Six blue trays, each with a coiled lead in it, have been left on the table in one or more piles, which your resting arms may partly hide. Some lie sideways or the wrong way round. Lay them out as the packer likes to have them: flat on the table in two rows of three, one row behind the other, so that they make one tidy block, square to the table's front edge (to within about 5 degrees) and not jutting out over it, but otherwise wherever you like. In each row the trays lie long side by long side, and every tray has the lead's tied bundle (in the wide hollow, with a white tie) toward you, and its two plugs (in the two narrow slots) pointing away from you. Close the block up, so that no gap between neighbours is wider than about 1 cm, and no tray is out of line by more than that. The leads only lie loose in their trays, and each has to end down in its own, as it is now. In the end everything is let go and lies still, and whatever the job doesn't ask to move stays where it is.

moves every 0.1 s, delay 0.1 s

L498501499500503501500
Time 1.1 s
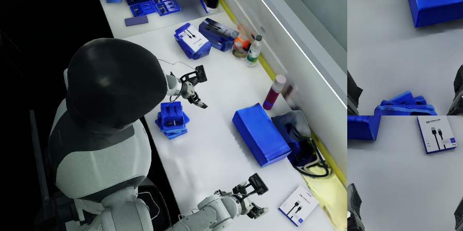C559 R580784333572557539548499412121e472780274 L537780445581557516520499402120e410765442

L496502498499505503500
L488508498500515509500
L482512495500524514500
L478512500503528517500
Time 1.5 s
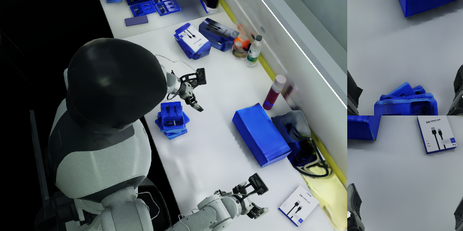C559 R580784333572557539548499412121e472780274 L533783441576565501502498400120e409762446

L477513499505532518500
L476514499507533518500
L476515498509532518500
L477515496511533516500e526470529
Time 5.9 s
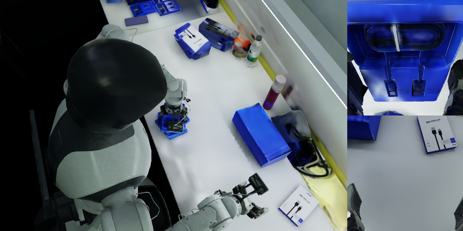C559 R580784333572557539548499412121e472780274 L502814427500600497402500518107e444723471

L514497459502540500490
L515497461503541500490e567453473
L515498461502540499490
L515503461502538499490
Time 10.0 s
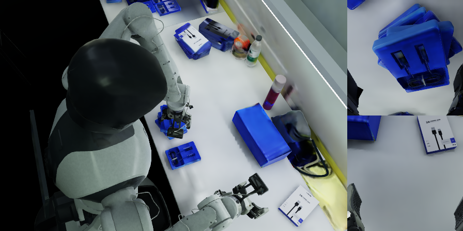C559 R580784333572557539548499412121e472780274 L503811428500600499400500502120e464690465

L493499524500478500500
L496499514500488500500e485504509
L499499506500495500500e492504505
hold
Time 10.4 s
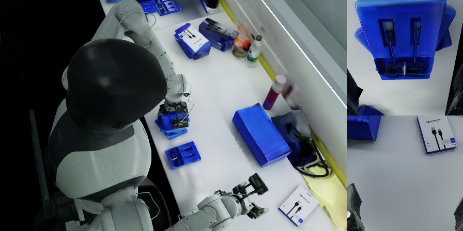C559 R580784333572557539548499412121e472780274 L500811435500600499402500480120e457691469

hold
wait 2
L500500502
L500500505
L499500512500499500500
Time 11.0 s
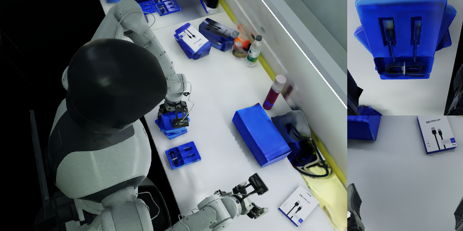C559 R580784333572557539548499412121e472780274 L500811435500600499402499480120e456691470

L498500517
L499504514501498500500
L500508508
L499518503
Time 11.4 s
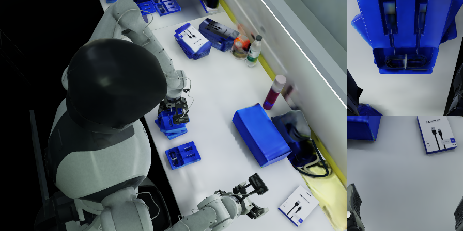C559 R580784333572557539548499412121e472780274 L500812440500600499402500478120e454693470

L498526501
L497524500e507517500
L498519500e504515500
L499512500
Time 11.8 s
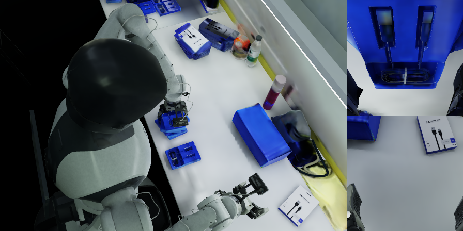C559 R580784333572557539548499412121e472780274 L500820441500600499402500478120e457697470

L500506500
L501502500500500500472
L501501499500500499472
L500500499500500499482
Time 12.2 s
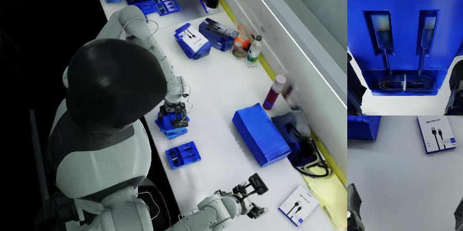C559 R580784333572557539548499412121e472780274 L500822441500600500402500478105e457699470

L500500499499500500487
L500500500500500500488
L500500500500500500488
L500499500
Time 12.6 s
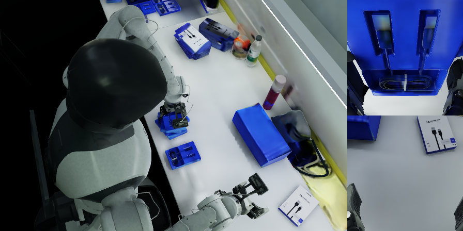C559 R580784333572557539548499412121e472780274 L500822441500600499403500478105e457699470

L500499500
L500497500
L500496500
L500493500
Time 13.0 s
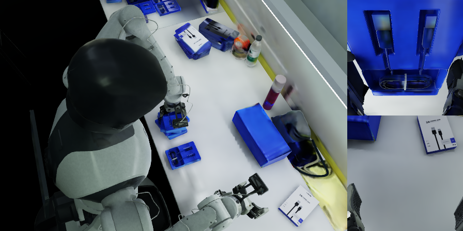C559 R580784333572557539548499412121e472780274 L500821441500600499402500478104e457698470

L500490500
L507490494500495500490
L513491488500489500490
L529494474501478499490
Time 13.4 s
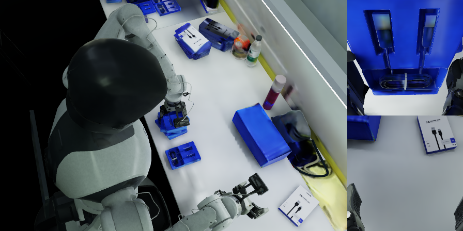C559 R580784333572557539548499412121e472780274 L502818438500600499405499470103e460698469

L539498463501468500490
L546501455500465499490
L548502453500463499490e535529475
L547508452500463500490e533536471
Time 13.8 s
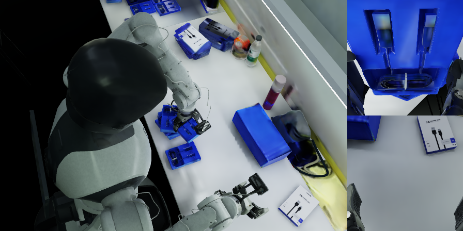C559 R580784333572557539548499412121e472780274 L517817425500600500428500430103e471702462

L547514450499462500490
L547518451499461500490
L547519452499461499490
L546520452499462500490
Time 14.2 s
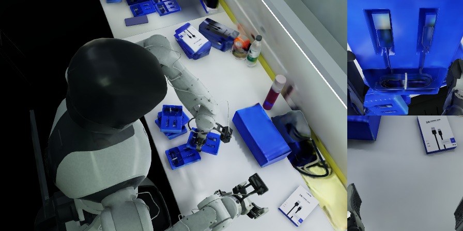C559 R580784333572557539548499412121e472780274 L536823406501600500478500402103e484717446

L546521452499462500490
L539518460500468500490e512535439
L530514468500474500490e506528443
L515509482499485500490
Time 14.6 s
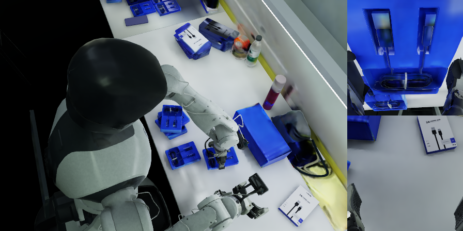C559 R580784333572557539548499412121e472780274 L555830387501600501531501405103e492731423

L506504492499494500490
L502501501
hold
hold
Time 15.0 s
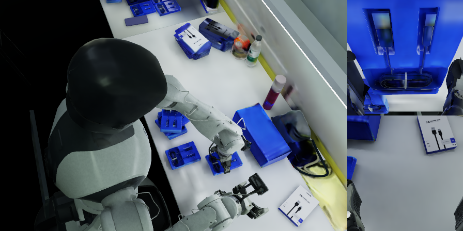C559 R580784333572557539548499412121e472780274 L556831385501600500536500407103e492734416

hold
hold
L500504500
L499508500
L498513499
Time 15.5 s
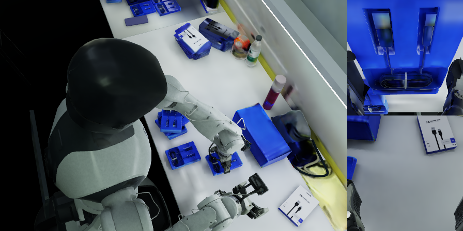C559 R580784333572557539548499412121e472780274 L556833385501600500537500407103e492735415

L498516499
L495514499
L492511498
L494507498
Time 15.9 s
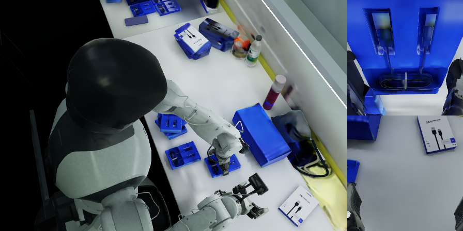C559 R580784333572557539548499412121e472780274 L555838385501600500537500407103e491737413

L495504499
L495504499
L495504499
L495504499500501501514
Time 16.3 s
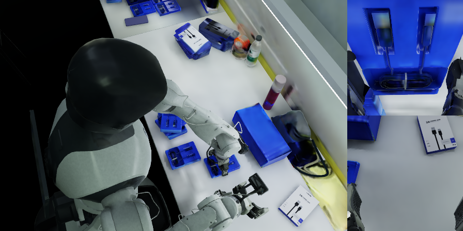C559 R580784333572557539548499412121e472780274 L555838385502600500537499407103e491737414

L495504499500501501508
L496491500
L501475501
L499459506500506499509
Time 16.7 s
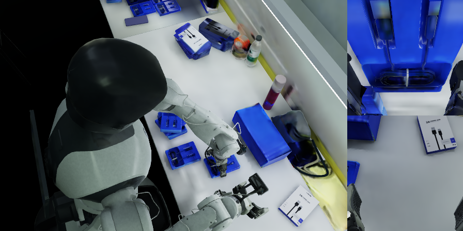C559 R580784333572557539548499412121e472780274 L553835385500600501536500407111e491735419

L493451509500511499510
L481452522500523499507
L471458530500534499500
L464475538501538499500
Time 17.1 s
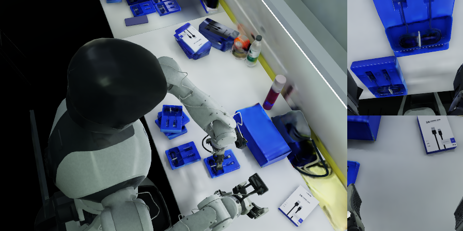C559 R580784333572557539548499412121e472780274 L545818392500600499506499400120e489723436

L463488538501539499500
L460496539501540500500e473484541
L460497539500539500500e470487539
L459499537500538501500
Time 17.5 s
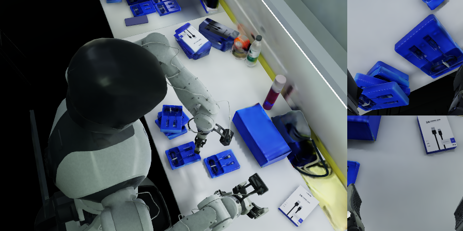C559 R580784333572557539548499412121e472780274 L529815407501600499449500414120e479713454

L461498537500539500500
L461498537500539500500
L460498538501538500500
L461498537501537500500e458492526
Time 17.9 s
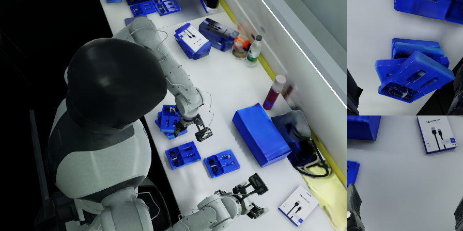C559 R580784333572557539548499412121e472780274 L513815422501600499410500457120e465708466

L461498536500537501500e453496524
L469499527499528501500
L477500519499519501500
L490499509500510500500
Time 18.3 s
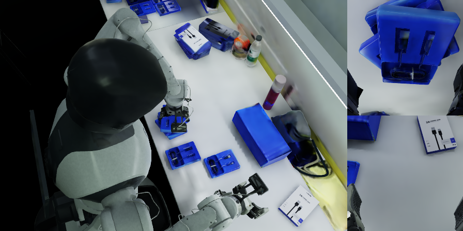C559 R580784333572557539548499412121e472780274 L500815434500600499400500500120e451706473

L496499503
L501498500
L501498502
L501499502
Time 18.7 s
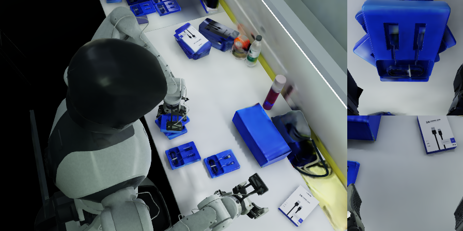C559 R580784333572557539548499412121e472780274 L499815434499600499400499502120e449705474

hold
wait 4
L500504502
L500509504500501500500
L499518508
